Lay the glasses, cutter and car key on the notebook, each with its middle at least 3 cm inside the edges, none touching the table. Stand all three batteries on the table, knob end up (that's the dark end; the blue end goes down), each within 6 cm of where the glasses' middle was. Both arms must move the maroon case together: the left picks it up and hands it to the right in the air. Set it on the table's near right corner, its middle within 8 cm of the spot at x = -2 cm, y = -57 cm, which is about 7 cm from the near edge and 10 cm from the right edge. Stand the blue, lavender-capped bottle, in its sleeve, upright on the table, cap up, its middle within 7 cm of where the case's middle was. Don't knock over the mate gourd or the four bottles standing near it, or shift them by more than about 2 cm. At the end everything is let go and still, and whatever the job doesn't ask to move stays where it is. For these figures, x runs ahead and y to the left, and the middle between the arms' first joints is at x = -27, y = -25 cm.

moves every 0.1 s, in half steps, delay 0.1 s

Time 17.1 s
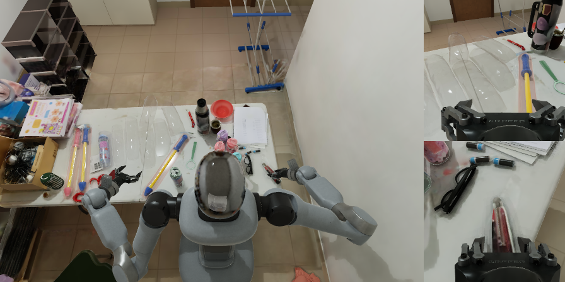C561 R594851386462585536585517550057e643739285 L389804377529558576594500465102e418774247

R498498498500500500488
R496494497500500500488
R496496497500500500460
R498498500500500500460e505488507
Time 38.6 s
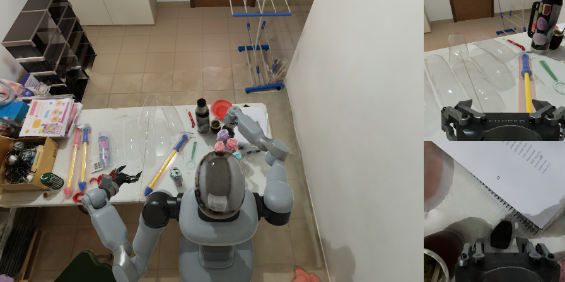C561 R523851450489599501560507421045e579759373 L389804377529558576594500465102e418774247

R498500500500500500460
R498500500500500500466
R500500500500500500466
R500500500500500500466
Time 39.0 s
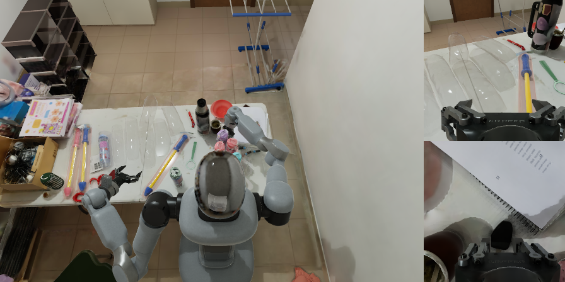C561 R523851449489599501560507420035e579759373 L389804377529558576594500465102e418774247

R500482500
R502466500
R501442506
R503430509
R499452508
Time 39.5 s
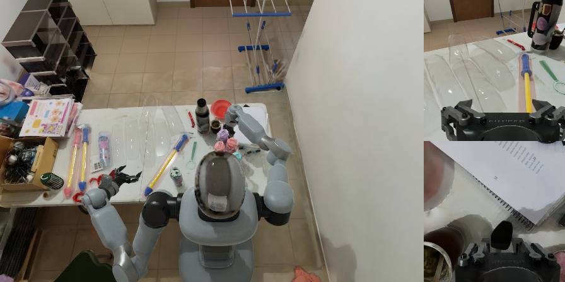C561 R523844449489599500560506420035e581758374 L389804377529558576594500465102e418774247

R499480506
hold
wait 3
R521498505502496500490
R541498509502494500490
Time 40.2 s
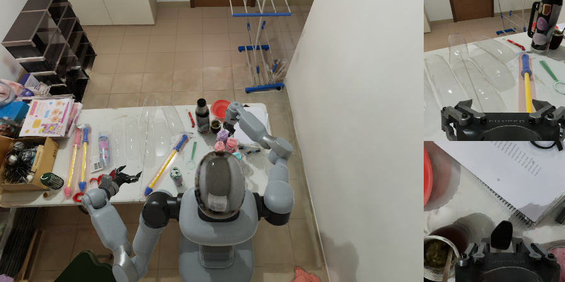C561 R523840449488599501561507421035e584756374 L389804377529558576594500465102e418774247

R559498512504492499490
R559496513504490499490
R561496514504490499490
R563496514506490501490
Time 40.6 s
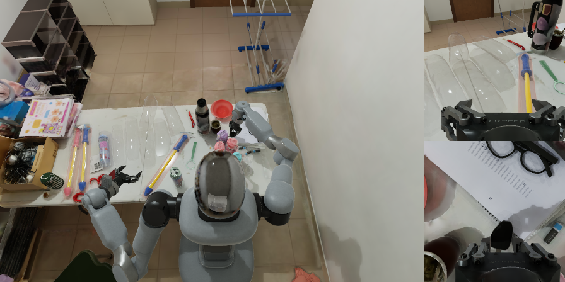C561 R535839451489599502566509425035e590755372 L389804377529558576594500465102e418774247

R563500512506490501490
R561502510504492499490e527504484
R545512507502492498490e516508488
R534524503502492500490
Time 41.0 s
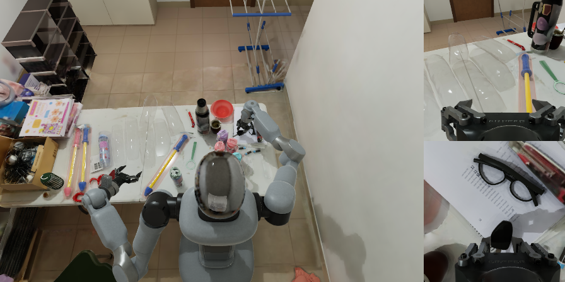C561 R547839454489599505571511430035e596754370 L389804377529558576594500465102e418774247

R522532502
R515534496
R503528496
R498522498
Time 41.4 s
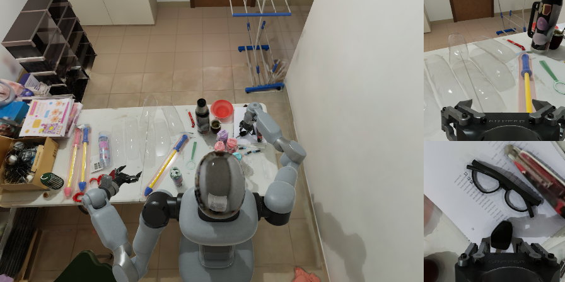C561 R551843455489599506572512432035e597755369 L389804377529558576594500465102e418774247

R496514497500498500519
R499508496500498500519
R498504498500500500517
R498504498500500500506
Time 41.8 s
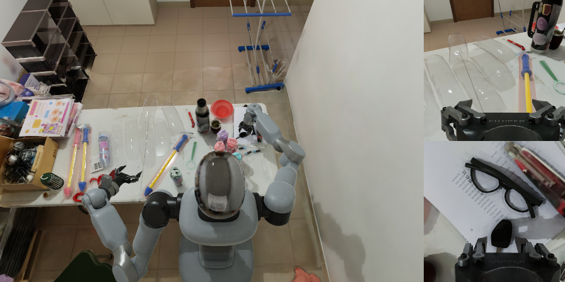C561 R551846455489599506573512432048e596756369 L389804377529558576594500465102e418774247

R498504498
R498504498
R500504498
R500504498
R500488498
R500472498
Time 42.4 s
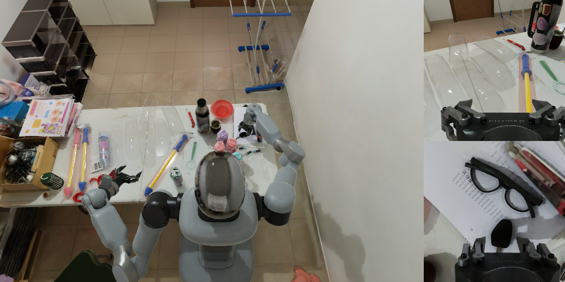C561 R551846455489599506573512432053e597756369 L389804377529558576594500465102e418774247

R500452502
R499440506
R497460506
R497484504
